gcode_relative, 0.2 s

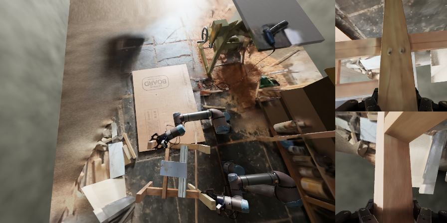R 884 -44 565, 90 33 -28, -36 93 -7, 63. L 500 407 495, 89 -14 -43, 20 97 10, 54. Camera 745 5 1651, -3 -30 -95, -99 10 0

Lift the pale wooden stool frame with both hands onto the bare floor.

T1 G91 G1 X-0.2 Y12.0 Z0.1 A0.0 B0.0 C0.0 S22.1
T2 G91 G1 X-0.3 Y12.0 Z0.0 A0.0 B0.0 C0.0 S14.4
